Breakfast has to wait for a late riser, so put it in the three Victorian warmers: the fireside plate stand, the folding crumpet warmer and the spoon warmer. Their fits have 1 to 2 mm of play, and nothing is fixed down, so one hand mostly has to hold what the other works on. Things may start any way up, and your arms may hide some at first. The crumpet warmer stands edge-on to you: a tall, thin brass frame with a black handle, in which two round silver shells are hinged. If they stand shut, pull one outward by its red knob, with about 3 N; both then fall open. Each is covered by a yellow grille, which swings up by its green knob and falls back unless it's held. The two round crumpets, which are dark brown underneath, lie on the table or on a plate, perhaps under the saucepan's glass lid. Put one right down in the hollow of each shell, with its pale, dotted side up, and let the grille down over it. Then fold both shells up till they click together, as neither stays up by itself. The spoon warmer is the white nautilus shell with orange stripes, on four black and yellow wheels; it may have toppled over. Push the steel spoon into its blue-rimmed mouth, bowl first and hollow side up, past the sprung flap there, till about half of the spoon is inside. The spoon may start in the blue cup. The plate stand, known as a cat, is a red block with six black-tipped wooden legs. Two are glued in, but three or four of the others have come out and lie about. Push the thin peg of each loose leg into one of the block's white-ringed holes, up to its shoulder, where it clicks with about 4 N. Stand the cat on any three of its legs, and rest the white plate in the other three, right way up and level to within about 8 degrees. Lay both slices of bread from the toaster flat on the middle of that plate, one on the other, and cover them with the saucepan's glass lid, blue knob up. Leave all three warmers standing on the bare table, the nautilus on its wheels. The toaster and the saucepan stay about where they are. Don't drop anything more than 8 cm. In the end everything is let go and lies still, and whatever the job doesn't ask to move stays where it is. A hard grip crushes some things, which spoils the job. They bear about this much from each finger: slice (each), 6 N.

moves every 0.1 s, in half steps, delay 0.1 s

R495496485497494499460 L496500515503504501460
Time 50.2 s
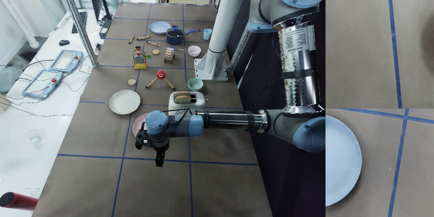C555 R513703727496600501489499599088 L502703324508600500515499599089

R488490470496488500460 L493500532504508500460
R475480432489476501460 L481500573510518502460
R464472398485464500490 L472500610515528504490
R451466360481454502466 L460498653520538506464
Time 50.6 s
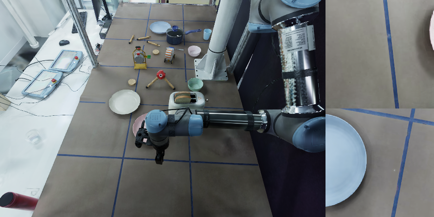C555 R511701722497600498483501599061 L501703329508600502519496598063

R440464332478448501480 L454498682525544506480
R432466311478446504493 L450498702526546508493
R428468297478444504493 L447498714526548508493
R428472291478446506500 L446498721526546508500
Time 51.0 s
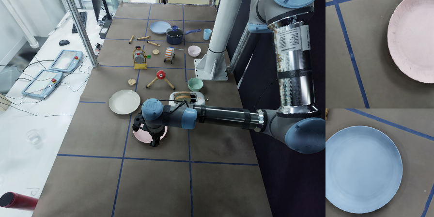C555 R504697702497599489463510592041 L495703350506599511537488592042

R428476287478448506500 L447498723525546511500
R427480285479450507500 L446498726525544511500
R426482283477450508500 L448498725523544511500
R426486283478452510500 L448498727523542511500
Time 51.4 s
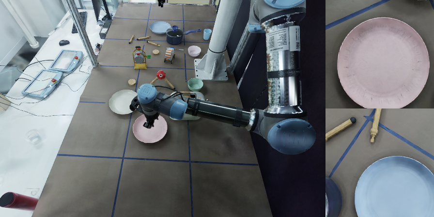C555 R495695677498598479444516581041 L488703376505598520554481582042

R427490285478454510500 L448498727524542513500
R427494285479454512500 L448500725524540513500
R427496285479456512500 L448500725522540514500
R427500285480456514500 L448500725522540514500
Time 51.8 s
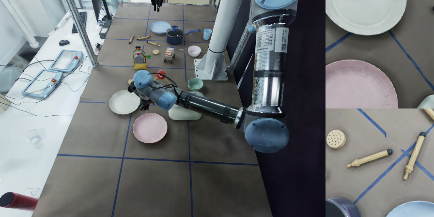C555 R486694652498596470429520567041 L481703403504596528568477570042

R427502285480456514500 L448500725521538517500
R427506285480456514500 L448500725521538517500
R426508283479456516500 L448500725522538519500
R426510283479456516500 L448500725522538519500
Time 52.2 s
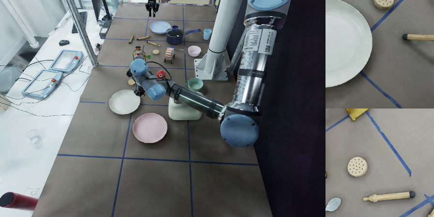C555 R476694626499593462417520551041 L475703430502593536580477556042

R426514283478456519500 L448500725523538520500
R427516285478454519500 L448500725523540520500
R427520285477454522500 L448500725522540523500
R428526287476452524500 L448500725522540523500
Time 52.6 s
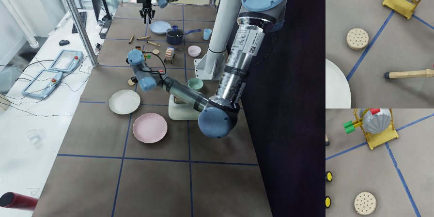C555 R467696601500589454407517533041 L468703456501590544589479540042

R428530287474452525500 L448500725523540525500
R434536299473452528500 L448500725523540527500
R438538313473452528500 L448500725524540528500
R451534346479460525500 L449500713522540529500
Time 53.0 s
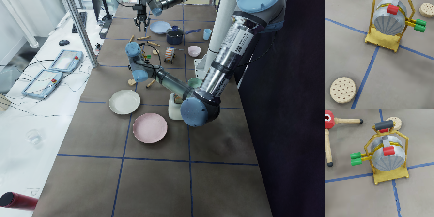C555 R458700577501584445401509513041 L462703483500585552596486523042

R461530377481466522500 L452500701522538529500
R476522419487478515500 L462500665518532525500
R487514449492486510500 L471500632516526521500
R494508472496492506500 L482500590511518515500
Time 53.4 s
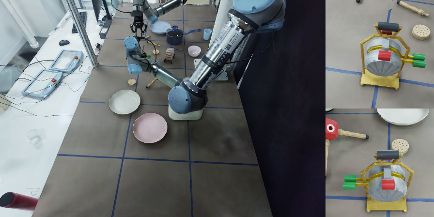C555 R454703563501580439400501500041 L456704505499581559600496507042

R497504484 L490500555506512508500
R500502491 L495500533504506505500
R501500493 L499500518
R502500495 L501500511
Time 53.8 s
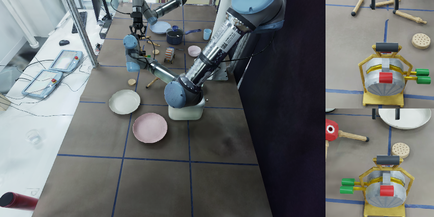C555 R453704562501579439400500498041 L455704511499579561600499503042

L501498506
L502498504
hold
hold
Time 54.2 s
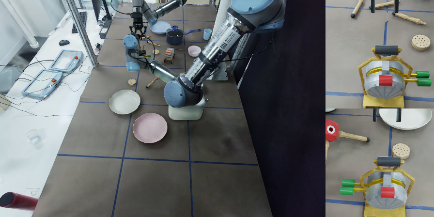C555 R454704561501579439400500498041 L455704512499579562600500502042

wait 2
R501504488 L500504513
R502508477 L499510527
R503520450499502498500 L498520554500504500500
R503530426 L497530579
R504538419499504498500 L496538588
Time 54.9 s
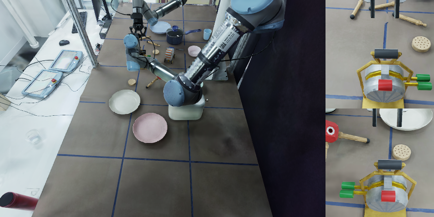C555 R454705557501579439400500498041 L455705516499579562600500502042

R503542417 L496542588498504501500
R502542433 L499540573
R502538446 L498538558
R501534460 L500534542
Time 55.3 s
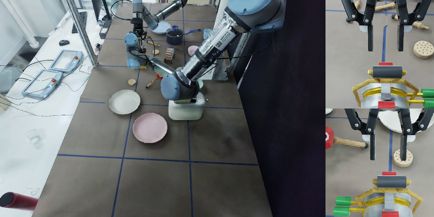C555 R454710548501579439400501499041 L454710526500579561600500501042

R502530471 L499530531
R500526476 L500528524
R500524480 L498526521
R500518485 L500520513
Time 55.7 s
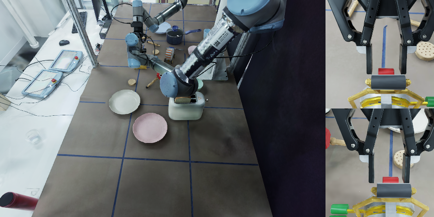C555 R455713545501579439400501499041 L454713530500579561600500500042

R500514491 L500514509
R499508494 L500508504
R499506498 L499504503
hold
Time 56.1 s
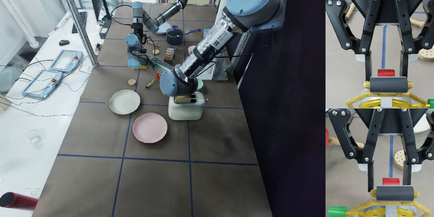C555 R455715543501579439400501499041 L455714531500579561600500500042

hold
hold
hold
hold
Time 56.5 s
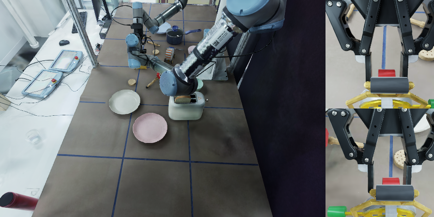C555 R454715543501579439400501500041 L454715531500579561600500500042

hold
R500498500500500500460 L500500500500502500460
R500498500500500500460 L499500498500502500460
R500498500500500500460 L500500500500500500460
hold
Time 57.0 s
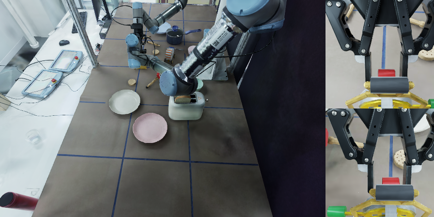C555 R454715543501579439400501500028 L455715531500579561600500500031

R500498500500500500471 L499498498500500500469
R500498500500502500477 L500498500502500499477
R500500504500500500477 L499500494502500499478
R501502511498500501477 L499502489500500500478
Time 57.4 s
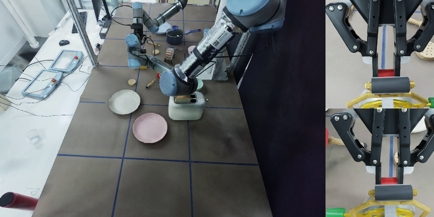C555 R455715543501579439400501500023 L454715531500579561600500500023

R500506520 L499504478
R500508529 L499508470
R498512538 L498512461
R497516546 L497516455
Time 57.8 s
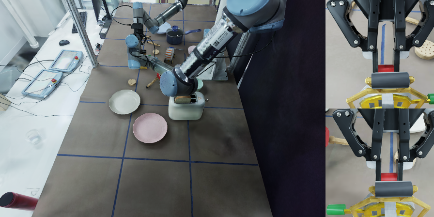C555 R455715545501579438400500500023 L455715529501579561600500500023

R498520547 L496520453
R499524549 L497524451
R498528547 L496526453
R499530547 L496528453
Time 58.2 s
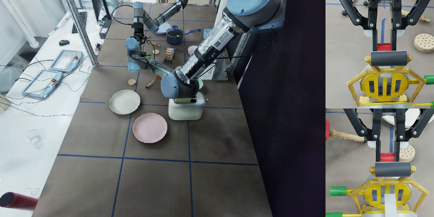C555 R455718550500578438400500500023 L455718524501579561600500499023

R500530542 L496528458
R498528538 L496528462
R498522529 L495520471
R498516521 L495514480
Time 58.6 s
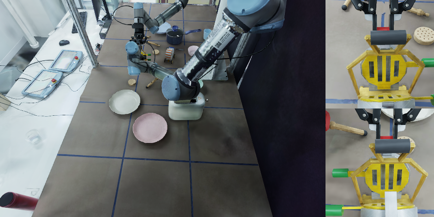C555 R455721554500578438400500500023 L455721520501579562600500499023

R500510513 L496510486
R500506509 L495506489
R499504507 L496504491
R500502504 L495504494
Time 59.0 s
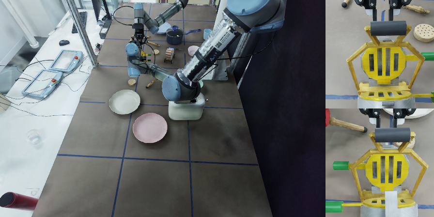C555 R455722556501578438400500500023 L455722519501579561600500499023

L496502495
L497500497
hold
hold
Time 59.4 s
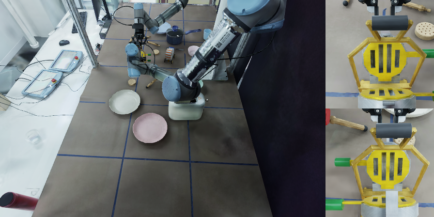C555 R455722556501578438400500500023 L454722518500579561600500500023

hold
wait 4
R499498498500500500537 L501498502502500499538
R499500498500500500537 L501498502502500499538
R499500498500500500537 L501500502502500499538
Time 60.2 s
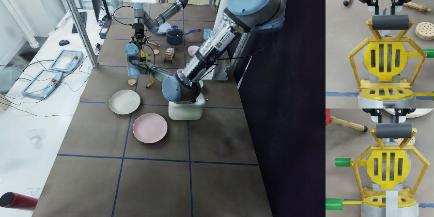C555 R455722556501578438400500500023 L454722518500579561600500500023

R499500498500500500537 L501502502500500500538
R500490504500500500529 L501492497500500500531
R501480511502502499515 L501480493500500500516
R500456524 L502456481
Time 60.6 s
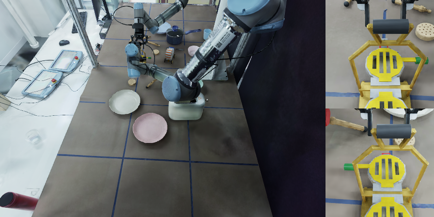C555 R455721556501578438400500500060 L454721518500579562600500500061

R500434538502500499500 L503434468499498498500
R512470569511482504500 L525448488492474488500
R523512597517464508500 L550468517485448476500
R539560623522444510500 L572496546480424467500
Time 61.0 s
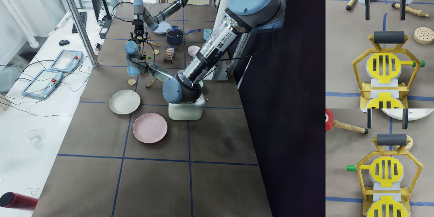C555 R455716561502580440400500496060 L455714516499580561600498505060

R552594641524430509500 L590520571478406462500
R567608654522420505500 L600532582480396461500
R577614661519416502500 L605540588481388463500
R580604655511418499500 L606542592485384467500
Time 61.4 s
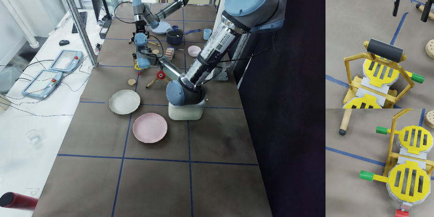C555 R461727578515586451406498467060 L465716525490585551588484544060

R581594647505422496500 L609544593487382471500
R571572619499436494500 L609540597491382476500
R558556597496450495500 L609540597494380478500
R540536563496466495500 L605538594499384483500
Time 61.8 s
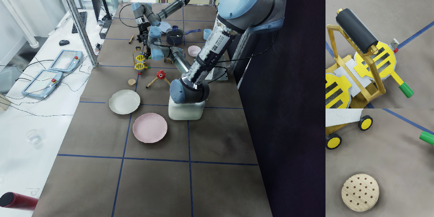C555 R470738594530587460420500440060 L477722536478590538554479581060

R525522539497480497500 L601536590502388486500
R515512522499490498500 L585530575503408492500
R507506515 L570524560504424494500
R504504509 L548514542503450497500
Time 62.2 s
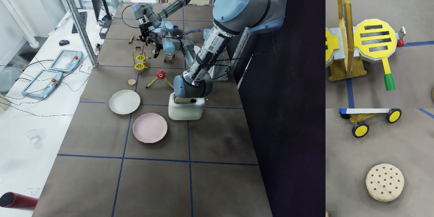C555 R473740599534586462425500434060 L488726546469591527513476596060

R503502505 L531510525502470499500
R502500504 L517506514500484500500
L511504506500492500500
L508504503
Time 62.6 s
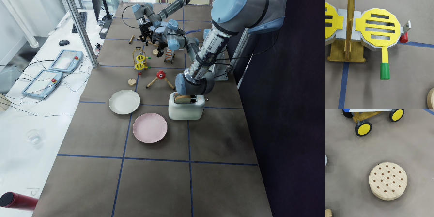C555 R473740599535586462425500433060 L491727549466591523501475597060

L505502502
L504502500
hold
hold
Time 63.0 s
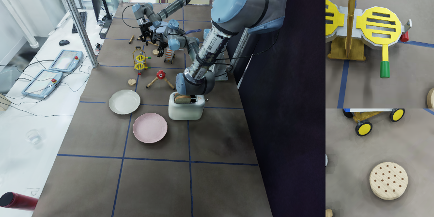C555 R473740599534586462425501433060 L492727549466591523499475597060

hold
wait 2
R510504489500500500518 L485506500500502500475
R520508477500500500518 L470512503500500500475
R543514454500500500518 L441526505500500500475
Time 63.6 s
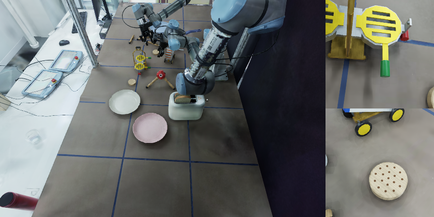C555 R473740599534586462425500434060 L492728549466591523500476597060

R565522430500498500518 L411536508
R574530422500498500505 L404544511500498500486
R578536420 L402550512
R566538432 L419548511
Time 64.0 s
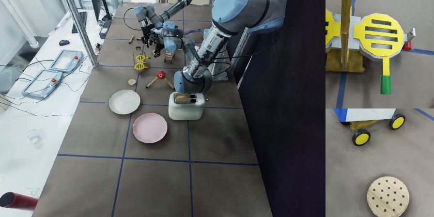C555 R480743591534586462425500433078 L483733550466591523500476597035

R553540447 L437546512
R538538463 L456540509
R528534474 L468534508
R522532481 L477530508
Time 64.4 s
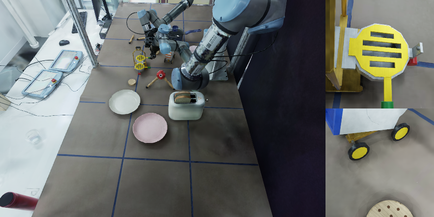C555 R486747585534586462426500433077 L476738552466591523499476597035

R517530483 L481528507
R514524487 L487520506
R509516491 L490512502
R506512495 L492506502
